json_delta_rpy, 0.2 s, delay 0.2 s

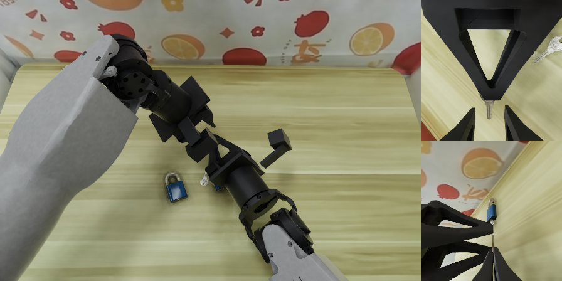R 485 -52 63, 85 48 -22, 4 -48 -88, 1. L 509 -33 67, 5 -48 -87, -53 73 -43, 28. Camera 242 -56 561, 44 2 -90, 3 -100 -1

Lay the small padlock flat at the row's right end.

{"right": {"position": {"x": -1.8, "y": -40.2, "z": 6.3}, "rotation": {"roll": 1.8, "pitch": 2.8, "yaw": -3.6}, "grip": 0.00}, "left": {"position": {"x": -30.7, "y": -12.4, "z": 1.0}, "rotation": {"roll": 5.3, "pitch": -4.2, "yaw": -2.8}, "grip": 0.62}}
